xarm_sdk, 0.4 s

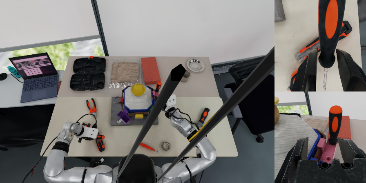R 399 -128 224, 89 40 -22, 39 -92 -10, 44. L 210 240 105, -3 -39 -92, -98 17 -4, 22. Camera -2 0 981, 49 -1 -87, -1 -100 0
right.set_servo_cartesian([399.1, -127.6, 224.3, -155.2, -75.7, -1.3])
right.set_gripper_position(460)
left.set_servo_cartesian([209.5, 240.4, 104.5, -177.5, -23.2, -100.8])
left.set_gripper_position(225)

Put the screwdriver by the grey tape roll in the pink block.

right.set_servo_cartesian([354.1, -92.8, 230.2, -126.1, -72.7, -17.5])
left.set_servo_cartesian([215.6, 180.5, 138.9, -178.5, -34.7, -92.7])
left.set_gripper_position(0)
